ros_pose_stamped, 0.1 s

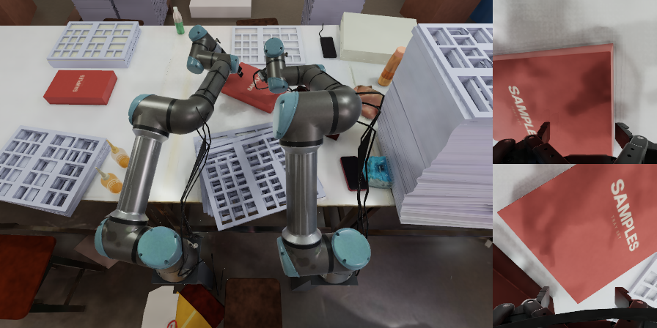R 833 -129 94, 43 -18 -89, 82 49 29, 87. L 922 90 54, 16 -51 -85, 60 73 -33, 87. Camera -171 19 984, 51 1 -86, 1 -100 -1
right_pose: {position: {x: 0.8333, y: -0.1293, z: 0.0935}, orientation: {x: 0.502, y: 0.831, z: 0.033, w: 0.237}}
right_gripper: {position: 0.0870}
left_pose: {position: {x: 0.9216, y: 0.0897, z: 0.0544}, orientation: {x: 0.286, y: 0.917, z: -0.228, w: 0.157}}
left_gripper: {position: 0.0872}

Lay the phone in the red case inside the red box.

right_pose: {position: {x: 0.8306, y: -0.1381, z: 0.0953}, orientation: {x: 0.496, y: 0.836, z: 0.030, w: 0.235}}
right_gripper: {position: 0.0876}
left_pose: {position: {x: 0.9216, y: 0.0895, z: 0.0543}, orientation: {x: 0.286, y: 0.917, z: -0.228, w: 0.157}}
left_gripper: {position: 0.0876}
